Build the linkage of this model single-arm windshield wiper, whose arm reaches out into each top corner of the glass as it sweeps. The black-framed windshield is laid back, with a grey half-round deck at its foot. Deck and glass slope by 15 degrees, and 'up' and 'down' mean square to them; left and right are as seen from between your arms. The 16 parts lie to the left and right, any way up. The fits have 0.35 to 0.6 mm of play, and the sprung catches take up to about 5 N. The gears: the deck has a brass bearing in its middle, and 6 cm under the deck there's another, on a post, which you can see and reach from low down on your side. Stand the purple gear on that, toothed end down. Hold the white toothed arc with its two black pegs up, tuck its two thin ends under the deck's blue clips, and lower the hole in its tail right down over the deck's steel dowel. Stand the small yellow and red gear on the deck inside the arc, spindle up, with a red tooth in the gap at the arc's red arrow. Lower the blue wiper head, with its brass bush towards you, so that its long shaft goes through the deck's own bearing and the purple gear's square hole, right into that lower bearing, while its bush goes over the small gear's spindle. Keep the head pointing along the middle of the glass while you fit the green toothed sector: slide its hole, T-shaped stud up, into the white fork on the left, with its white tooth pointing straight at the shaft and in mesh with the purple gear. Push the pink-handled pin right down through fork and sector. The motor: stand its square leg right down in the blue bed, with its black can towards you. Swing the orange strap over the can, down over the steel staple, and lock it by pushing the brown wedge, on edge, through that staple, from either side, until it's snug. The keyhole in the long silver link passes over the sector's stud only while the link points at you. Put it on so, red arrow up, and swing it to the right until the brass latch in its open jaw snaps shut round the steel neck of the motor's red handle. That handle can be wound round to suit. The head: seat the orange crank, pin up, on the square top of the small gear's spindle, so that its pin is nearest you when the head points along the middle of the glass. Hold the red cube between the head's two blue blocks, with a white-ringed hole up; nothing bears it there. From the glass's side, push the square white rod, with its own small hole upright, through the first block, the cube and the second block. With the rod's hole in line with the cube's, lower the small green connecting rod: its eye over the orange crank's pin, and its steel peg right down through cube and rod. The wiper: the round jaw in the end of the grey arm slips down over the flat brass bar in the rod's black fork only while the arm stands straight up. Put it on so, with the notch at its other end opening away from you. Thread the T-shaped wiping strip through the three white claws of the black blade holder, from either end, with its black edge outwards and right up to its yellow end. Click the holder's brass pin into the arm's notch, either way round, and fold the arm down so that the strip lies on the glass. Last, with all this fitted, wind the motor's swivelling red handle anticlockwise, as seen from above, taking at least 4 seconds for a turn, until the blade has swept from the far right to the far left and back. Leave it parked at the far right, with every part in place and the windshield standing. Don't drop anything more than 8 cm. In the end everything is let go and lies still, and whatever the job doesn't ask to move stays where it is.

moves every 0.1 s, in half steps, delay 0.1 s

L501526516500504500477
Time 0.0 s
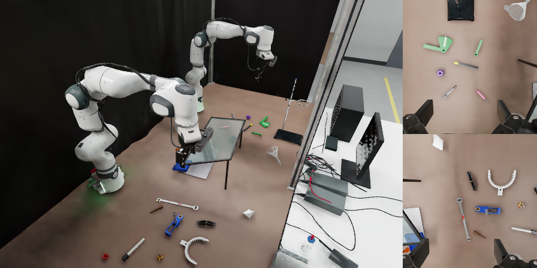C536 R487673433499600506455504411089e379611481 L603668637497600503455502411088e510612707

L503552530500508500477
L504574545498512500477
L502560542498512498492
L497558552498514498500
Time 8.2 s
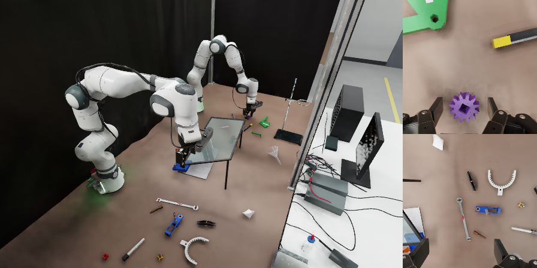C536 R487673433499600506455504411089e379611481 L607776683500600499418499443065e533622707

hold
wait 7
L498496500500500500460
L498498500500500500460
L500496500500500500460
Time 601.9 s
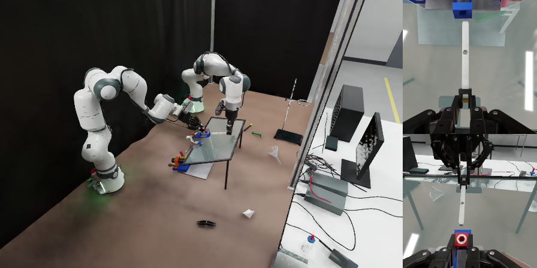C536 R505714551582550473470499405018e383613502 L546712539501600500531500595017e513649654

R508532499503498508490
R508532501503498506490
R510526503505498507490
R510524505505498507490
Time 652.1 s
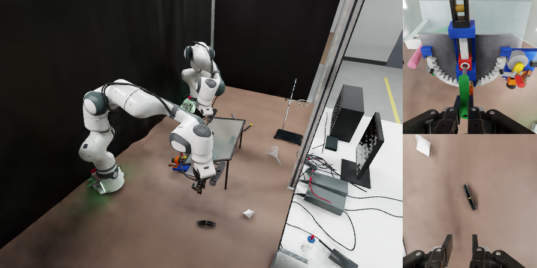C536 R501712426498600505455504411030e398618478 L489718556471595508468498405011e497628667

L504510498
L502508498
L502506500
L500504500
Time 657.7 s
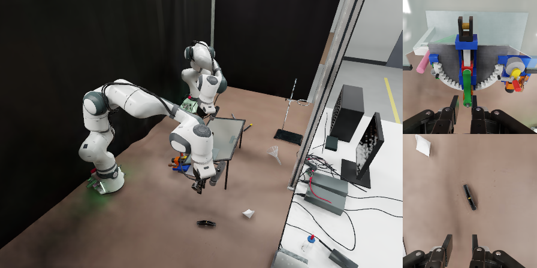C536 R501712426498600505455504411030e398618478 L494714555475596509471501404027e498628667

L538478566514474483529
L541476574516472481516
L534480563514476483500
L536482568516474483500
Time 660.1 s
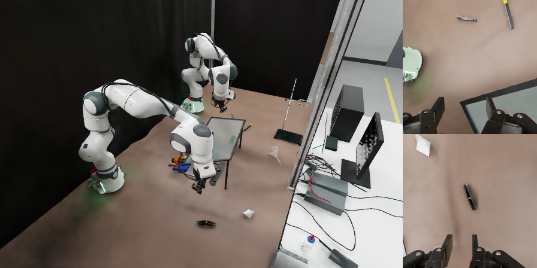C536 R501712426498600505455504411030e398618478 L533710611501587550560540430062e498617684

L547516555515476485500
L551520555516474483500
L546520548513476485500
L552528549515474485500
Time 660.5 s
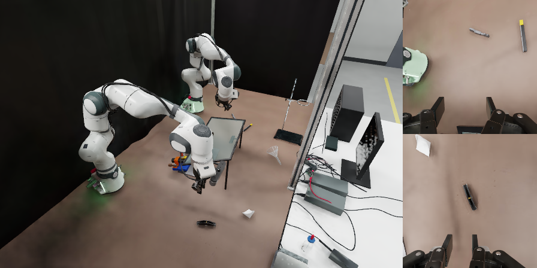C536 R501712426498600505455504411030e398618478 L541712620501582557572539443062e500617684

L556534549518472484500
L552534541515476485500
L554542541517474486500
L558546542520474484500
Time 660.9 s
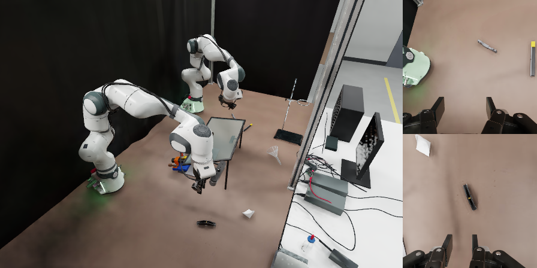C536 R501712426498600505455504411030e398618478 L548715629499578563582536456062e502618684

L555544537517476486500
L557550537518476484500
L559554538520474484500
L555554535518476484500
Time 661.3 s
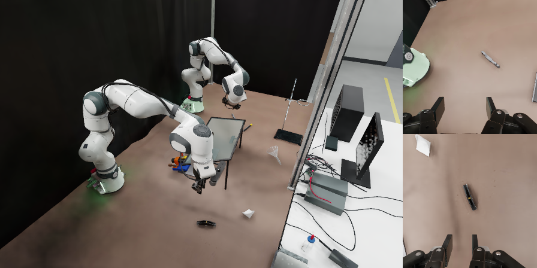C536 R501712426498600505455504411030e398618478 L556721637496572569590532471062e505620680

L557560535518474484500e538542453
L561564534518474484500e543546452
L562564528515476485500
L562572524515476485500
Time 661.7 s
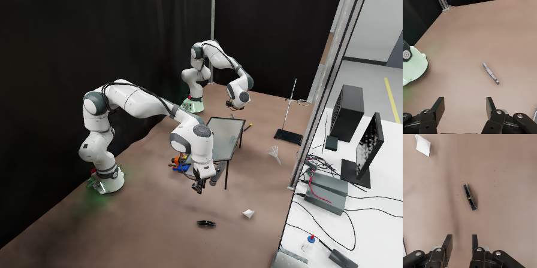C536 R501712426498600505455504411030e398618478 L563728646492566575596526487062e509624676

L562576520516476483500
L563580518516476483500
L561586518516476483500
L559590515516476483500
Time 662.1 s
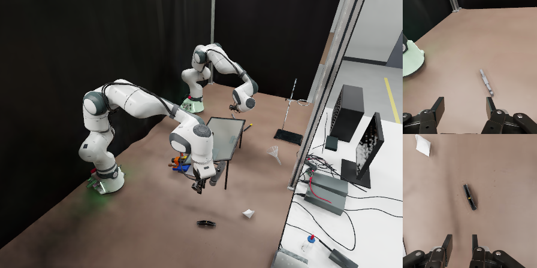C536 R501712426498600505455504411030e398618478 L570737652487560579598519502062e514630671

L557596513516476483500
L542576502511482489500
L538578500509482491500
L536584501509478491500
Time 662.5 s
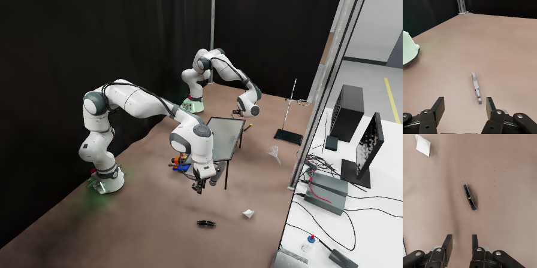C536 R501712426498600505455504411030e398618478 L577747658483554582599510513062e520639664

L538592505509474489500
L530578501505478492500e522584454
L521578508503482494500e514574457
L515572509503486494500
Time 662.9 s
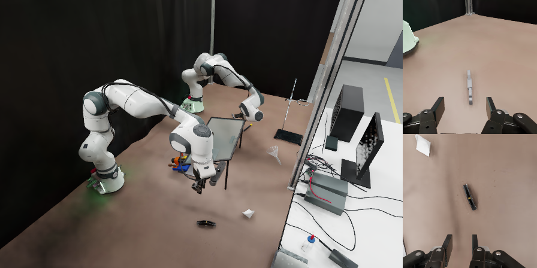C536 R501712426498600505455504411030e398618478 L582756662478550584597503523062e524647660

L509566511502490496500
L504558504500492496500
L500550504498492498500
L495544506496494500500e486530477
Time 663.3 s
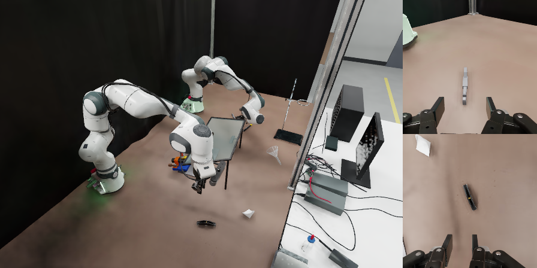C536 R501712426498600505455504411030e398618478 L583763666476548584596500527062e525652657

L493538505496494500500e480524476
L493534507
L491532507
L489534507494500503500
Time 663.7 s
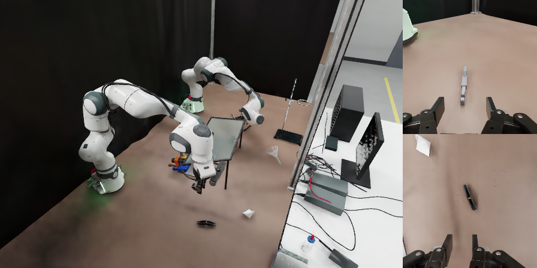C536 R501712426498600505455504411030e398618478 L583765668475548584595497530062e524654656

L489534507493500505500
L491532507493500505500e478518480
L492526503493500505500e478518480
L496524498493500505500
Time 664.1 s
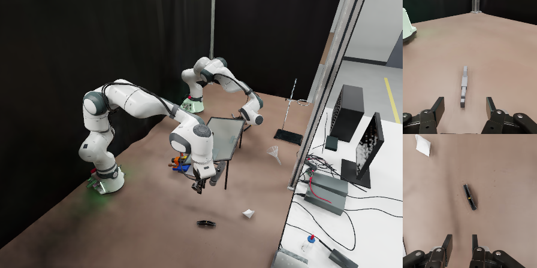C536 R501712426498600505455504411030e398618478 L582767671475548584595497530062e523654655

L497522494493502505500
L497524492493502505500
L499524494493500505500
L499524494493500505500
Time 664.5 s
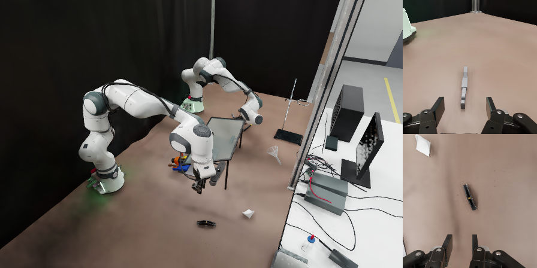C536 R501712426498600505455504411030e398618478 L582767671475549584595497530062e521654654

L500520496
L500514496
L500508496
L500502496
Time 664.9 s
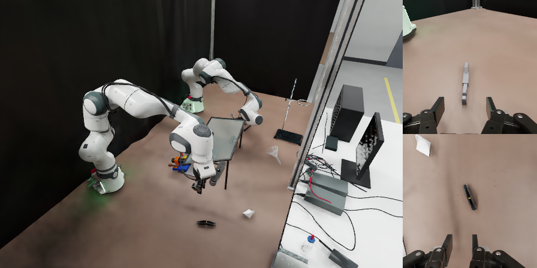C536 R501712426498600505455504411030e398618478 L582770671474550583596500530062e521656653

L502498496
L502496496
L502498496
hold
